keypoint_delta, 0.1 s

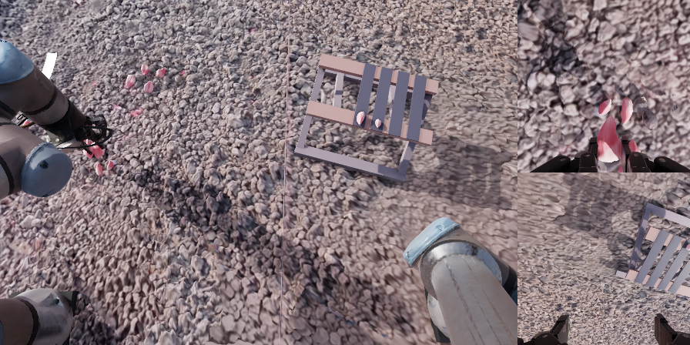R 523 346 332, -4 88 47, -100 -1 -5, 87. L -402 694 323, 0 100 0, -88 0 -47, 25. Camera 764, 1 94 34, 100 -1 0

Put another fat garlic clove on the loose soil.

R500500500504500500496500500 L535494559522500514480501485
